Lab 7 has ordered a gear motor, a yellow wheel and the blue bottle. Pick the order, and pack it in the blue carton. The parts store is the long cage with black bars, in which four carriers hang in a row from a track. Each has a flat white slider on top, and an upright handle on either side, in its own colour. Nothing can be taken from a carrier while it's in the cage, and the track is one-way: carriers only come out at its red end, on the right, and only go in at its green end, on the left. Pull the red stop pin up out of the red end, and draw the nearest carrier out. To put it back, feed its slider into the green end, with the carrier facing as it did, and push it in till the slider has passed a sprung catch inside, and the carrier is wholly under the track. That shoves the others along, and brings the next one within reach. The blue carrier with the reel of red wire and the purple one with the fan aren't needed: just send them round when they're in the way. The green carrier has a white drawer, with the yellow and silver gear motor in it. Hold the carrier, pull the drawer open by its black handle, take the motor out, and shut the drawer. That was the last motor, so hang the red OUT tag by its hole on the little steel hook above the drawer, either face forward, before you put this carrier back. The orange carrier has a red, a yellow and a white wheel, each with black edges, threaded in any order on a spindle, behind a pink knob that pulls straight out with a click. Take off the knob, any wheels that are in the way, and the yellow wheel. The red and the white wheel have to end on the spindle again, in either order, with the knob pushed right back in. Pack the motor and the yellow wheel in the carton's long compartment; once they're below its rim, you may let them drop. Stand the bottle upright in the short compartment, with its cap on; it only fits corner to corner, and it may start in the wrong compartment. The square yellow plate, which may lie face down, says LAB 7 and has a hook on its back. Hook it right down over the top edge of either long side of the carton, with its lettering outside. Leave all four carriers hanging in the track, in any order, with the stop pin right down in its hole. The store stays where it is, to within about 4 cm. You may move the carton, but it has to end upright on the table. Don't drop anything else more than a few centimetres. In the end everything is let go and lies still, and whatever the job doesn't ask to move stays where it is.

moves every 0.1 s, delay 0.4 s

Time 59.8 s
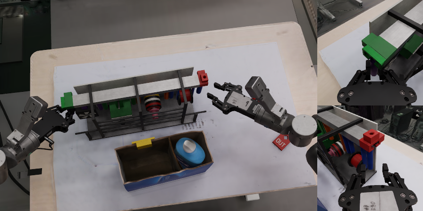C569 R541722344421526555557500582032e616670240 L440725333552543574582499443014e388676209

L503500500500501500514
L502500499500501500511
L502500499500501500509
L500502499e502504498
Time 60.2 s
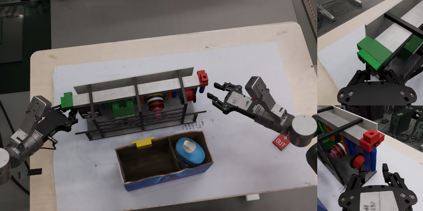C569 R541722344421526555557500582032e616670240 L441725333552543574582499443014e389677209

L500503499e502504498
L500503499
L499504498
L499504498
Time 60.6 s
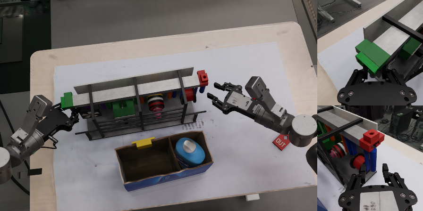C569 R541722344421526555557500582032e616670240 L442724333552543574581500442024e389677209

L499503499
L499503499
L499503499
L499503499
L499503499
L499503499
L499502499
L499502499
L499502500
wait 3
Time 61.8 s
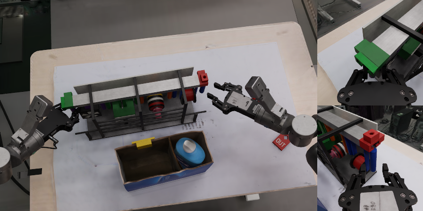C569 R541722344421526555557500582032e615670240 L442725333553543574582499442024e389677209

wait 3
R493502505500500500494 L496497494
R488504509500500500494 L493495490
R486504509 L492493490
R490503507 L494495493
R493502505500500500491 L495495494
R495502504500500500491 L496495493
R496502504500501499494 L496495494
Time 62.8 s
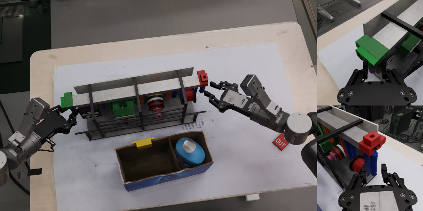C569 R537723347421526555557500582026e613672242 L440724330553543573582499442024e388676207

R496502503 L496496494
R495501502 L496496495
R495501502 L496496495
R497501502 L497496496
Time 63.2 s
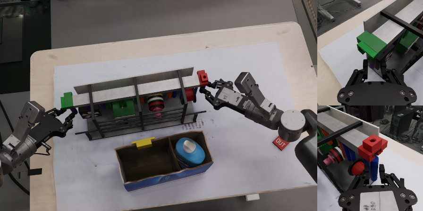C569 R535724349422526556558500581018e611674244 L438722328553543573581499442024e386674204

L498497498
L499498499
R500501500499500500482
R500501500499500500482
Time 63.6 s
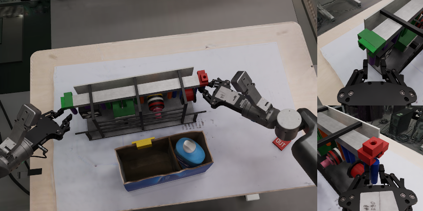C569 R533724350422526556558500581018e611674245 L437721326553543573582499442024e385672202

R500500500500500500487
R500500500500500500487
R500500500500500501487
hold
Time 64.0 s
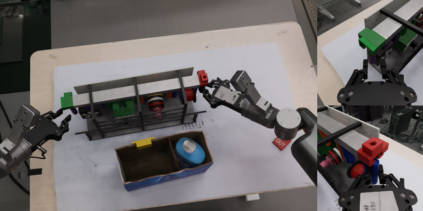C569 R533724350422527556558500581014e610674245 L437721325552543573582499442024e385672202

hold
hold
hold
R513500502 L498493499
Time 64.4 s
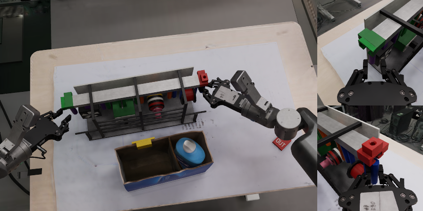C569 R533724350421526556558500581014e610674245 L437721325553543573581499442024e384671202

R525500504 L495487498500500499500
R534500506 L491477497500501498506
R535501506 L489471495499502497506
R542501508 L487467496500502498507
R549501509 L487467497500502498500
R555493510 L491466496
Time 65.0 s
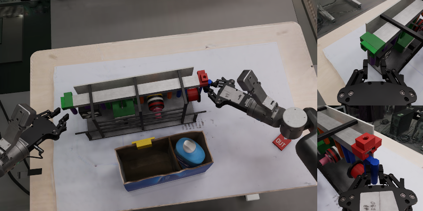C569 R540724350421526555557501582014e611674245 L435716324554542573581497442026e383668200

R555484510 L494465497500502499500
R535459510501502499490 L506467497501503499500
R517443508501503499490 L513469499
R502433503503502500490e520480481 L524474500501502500500
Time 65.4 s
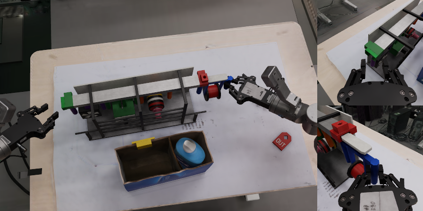C569 R558725353421527555557502582014e612671245 L431703322557541571580494440032e380662198

R499436500e516483482 L528478502e504511508
R483444495502501501490 L533484503501502501500e507517512
R470450492501502501490 L535487503
R453465485 L537489503501502501500
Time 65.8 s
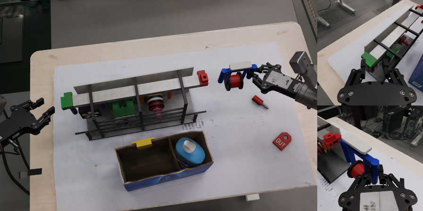C569 R567706356423528558560501580014e617664242 L435691322559540570578493438032e379659198

R446476483501500499490 L537491502501502502500
R441487482501500500490 L537491503
R441490481 L538491503502502501500
R441495481500500500490 L538492503502502502500
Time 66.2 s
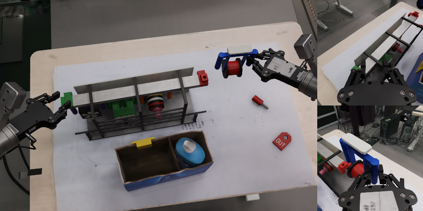C569 R557687354425526561563501578014e622659237 L448686323559541569577495437032e381664204

R439498481e489522507 L538492502
R438499481e485528510 L531493501501502501500
R439498482501500502490 L524495501
R440496483 L511497501e509509508
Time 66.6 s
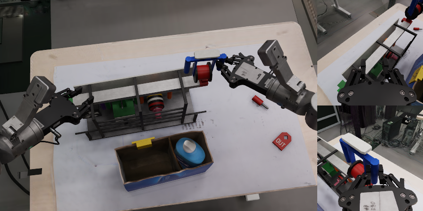C569 R534684347427527563565500576014e621661237 L462683325559542569577499436032e385670211

R438498481 L505498500e505506503
R451497485
R463496488501499501490
R482497494e488512504
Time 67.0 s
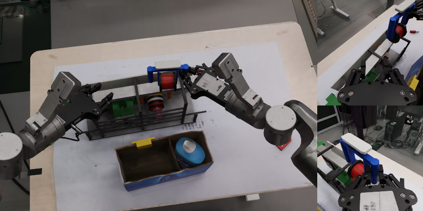C569 R511685339428527564566500575014e615670241 L471681326559542569576500434032e389674217

R492497496e494507500
R500497500
R500497501
R500497501
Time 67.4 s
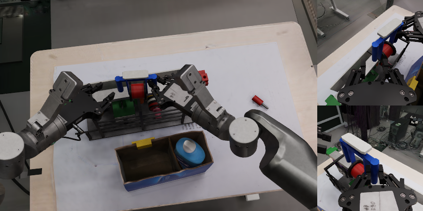C569 R496685334427527563565500576014e608676245 L471681326560542569576500434032e390675218

R500497501
R500497501
R500497500
R500498500
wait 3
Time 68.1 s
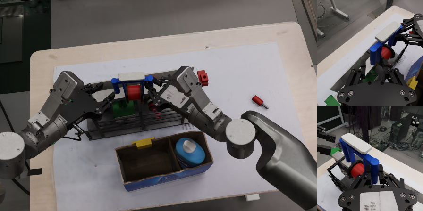C569 R496685334427526563565500576014e607678245 L472681326560542568575500434032e390675218

hold
L504505505500500500495
L508508509500500500495
L508507508
L507505507
L505504507
L505504507
L504503506
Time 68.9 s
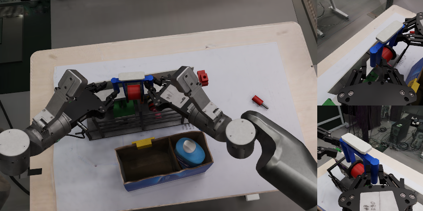C569 R496685334427526563565500576014e607678245 L474683328560542568575500434028e392677220

L504503505500499500490
L503502505500499500490
L504503505500500500493
L502502504
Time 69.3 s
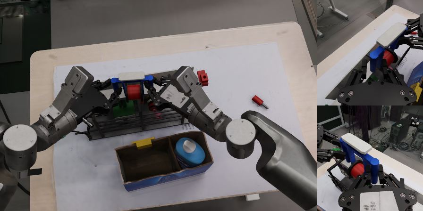C569 R496685334427526563565500576014e607678245 L476685331560542568575500434028e394678222

L501501502
hold
L500500501500500500482
L500499501500500500482
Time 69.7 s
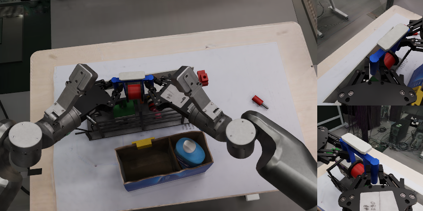C569 R496685335427526564566500575014e607678245 L477686333560542568575499434018e395678224

L500499500500500500487
L500499500500500500487
L500499500500500500487
hold
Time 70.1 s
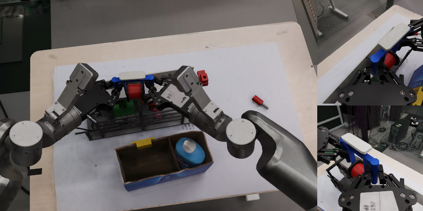C569 R496685335427526564566500575014e607678245 L477686333560542568575499434014e395678224

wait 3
R499500500500500500514
R500500500500500500507
hold
R502501502
R502501502
R502501502
R508499496
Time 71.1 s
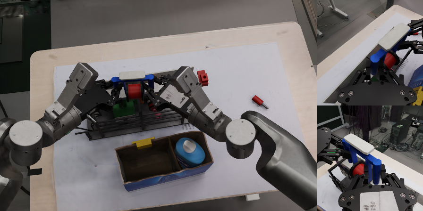C569 R495684334427526563565500576022e608677245 L477686333559543568576499435014e395678224

R515497490
R530501486 L489494500501499499490
R543507485500499499500 L478487500502498498490
R556519493499499498511 L460480498503496497490
R561526499499499498512 L449477496503496496490
R560536508499500498508 L440487496503496498490
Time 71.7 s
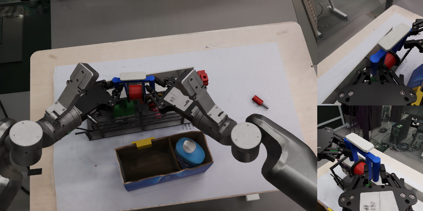C569 R500682330425524562564501577021e613673240 L476685333560542568575499434014e394677222

R556542513499500498500e507494485 L438497497502496499490
R547549520499500498500e497512495 L438512497500496500490e485486469
R540551525499500498500 L438520498500496502490e489488472
R532552528 L442529498498497502490
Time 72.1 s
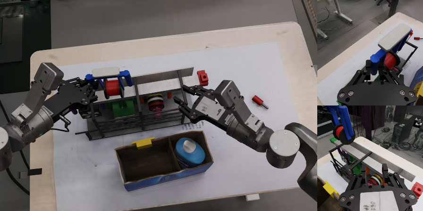C569 R520690328422524558560501580031e622665231 L458677331559535573578498438014e387672213

R529552531499500499500 L444533498498497502490
R522542526 L446537497497497502490
R518532522 L449541496496498503490
R511516512 L454545497496498503490
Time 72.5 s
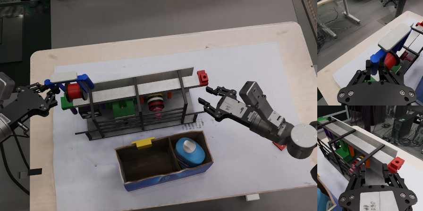C569 R535709336421525556558500582031e620669231 L435683329556535575580499440014e382667202

R507507505 L458549497496498503490
R505502503 L473555498497499501490
R505502502 L486559499e514527507
R505503502 L507550500
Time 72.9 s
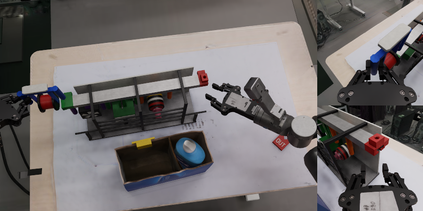C569 R540722343420525555557501582031e614676235 L415698327553539575582501442014e381666199

R505503502 L521538502
R505503502 L524519503
R504503501 L520509502
R504503501 L511501501
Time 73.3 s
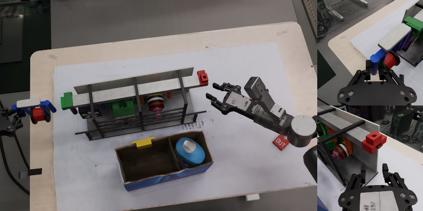C569 R540721344420525555557501582031e613677236 L408720327551542575582500443014e385672201

R503502501 L506500500
R503502501
R503502501
R503501501
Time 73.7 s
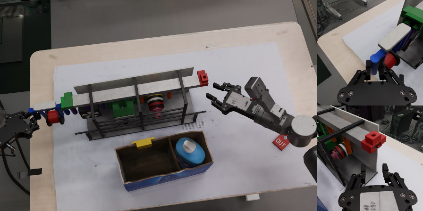C569 R540721344421525555557501582031e613677236 L416725328552542575582500443014e387676202

R502501500
hold
hold
hold
hold
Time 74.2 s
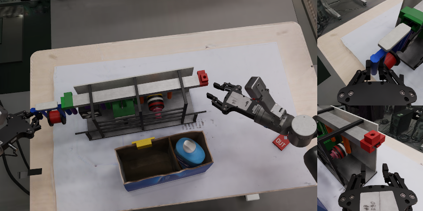C569 R541722344421526555558500582031e613677236 L416725328552542575582500443014e387676202

L501500499499499501490
L502501499499498502490
L507501499
L512501500
L515500501
L516500501
L521500502
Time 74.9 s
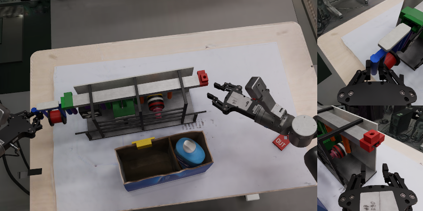C569 R541722344421526556558500582031e614677236 L417725328549544575584501445014e387677202

L527500503
L532499503
L530499502
L520499501
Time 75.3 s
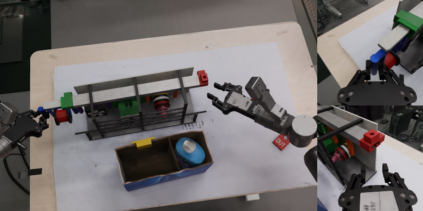C569 R541722344421526556558500582031e614677236 L422726329549544575584501445014e389678202

L516499502
L516499502
L516499501
L513499501
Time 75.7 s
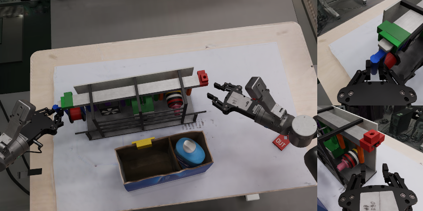C569 R541722344421526556558500582031e614677236 L432726331549544575584501445014e391681204

L508499501
L508499500
L508499500
L510499500
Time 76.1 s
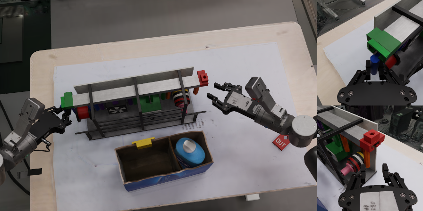C569 R541722344421526556558500582031e614677236 L437726332549544575584501445014e392682205

L510499501
L508499501
L505499500
L503499500
